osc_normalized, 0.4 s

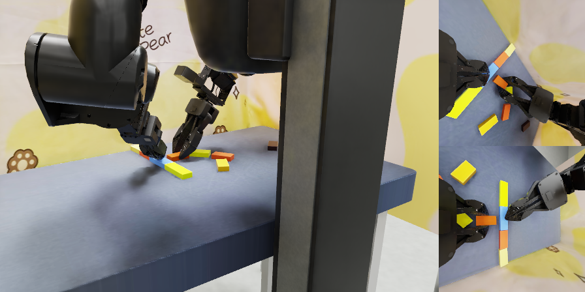R 317 22 14, -6 58 -81, 99 11 0, 27. L 299 89 25, 51 -50 -70, -70 -71 0, 0. Camera -566 442 332, 81 -51 -29, -53 -85 0

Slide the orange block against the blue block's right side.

[-0.009, 0.069, 0.003, 0.000, 0.000, 0.000, 0.64, 0.001, -0.001, -0.006, 0.000, 0.000, 0.000, 1.00]
